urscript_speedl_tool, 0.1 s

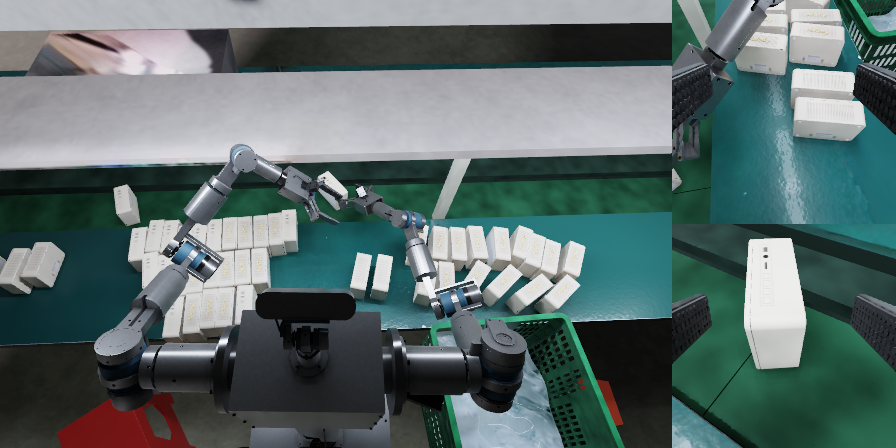R 56 1257 957, -46 53 71, 84 -1 55, 92. L 28 1034 710, 78 62 -9, -12 0 -99, 92. Camera 1352, 1 84 54, 100 -2 0

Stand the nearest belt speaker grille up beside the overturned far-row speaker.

speedl(in_tool([-0.014, -0.018, 0.047, -0.09, 0.02, 0.08]), a=5) # right
rq_move(3) # right
speedl(in_tool([0.000, 0.000, 0.000, 0.00, 0.00, 0.00]), a=5) # left
rq_move(1) # left
